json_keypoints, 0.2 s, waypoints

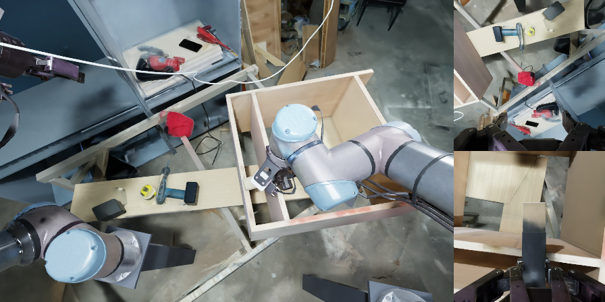R 315 -36 311, 1 1 -100, -90 -44 -2, 36. L 371 492 606, 46 3 -89, -3 100 2, 88. Camera 74 18 966, 41 15 -90, 19 -98 -8
{"right": {"points": [313.8, -36.9, 430.9, 340.6, -23.8, 311.3, 290.3, -48.3, 310.4]}, "left": {"points": [315.6, 487.9, 712.5, 368.7, 545.6, 606.9, 372.4, 438.1, 604.9]}}

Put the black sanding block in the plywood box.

{"right": {"points": [391.3, -122.4, 446.7, 409.9, -118.5, 327.8, 390.2, -122.1, 326.3]}}
